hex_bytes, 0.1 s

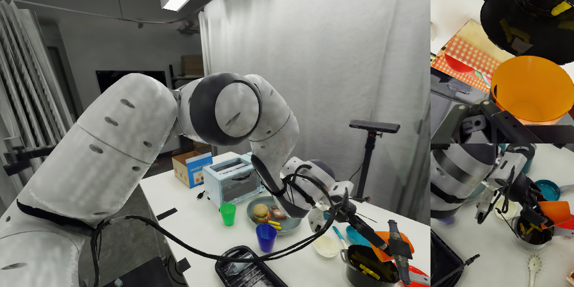R 453 466 392, 64 59 -50, 36 34 87, 73. Camera 602, -2 28 96, 100 8 0

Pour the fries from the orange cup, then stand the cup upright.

7FE7F77FE800800800A15
